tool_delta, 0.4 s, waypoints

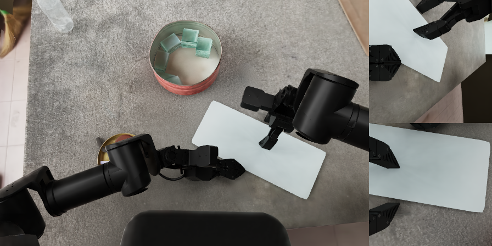R 224 845 197, -9 99 -10, 30 12 95, 72. L 134 835 82, 82 57 -3, -4 1 -100, 0. Camera 854, -3 96 26, 100 3 0

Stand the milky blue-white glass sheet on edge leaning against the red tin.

R500500503500500500499 L497500502500499500500
